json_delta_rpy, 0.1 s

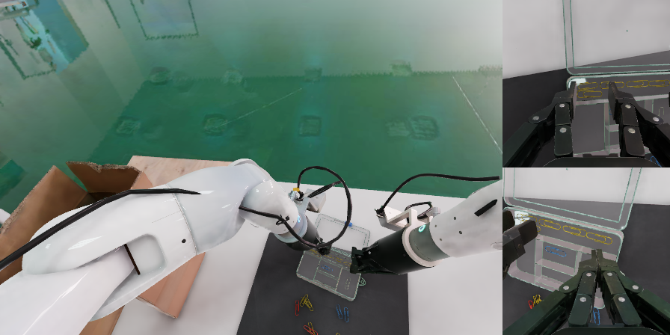R 485 -93 36, 10 30 -95, -4 -95 -31, 0. L 520 4 33, 25 -25 -93, -23 -95 19, 35. Camera 225 20 713, 60 25 -76, 26 -96 -12

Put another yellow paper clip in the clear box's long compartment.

{"left": {"position": {"x": 0.1, "y": 0.3, "z": 5.2}, "rotation": {"roll": 0.0, "pitch": 0.0, "yaw": 0.2}, "grip": 0.35}}
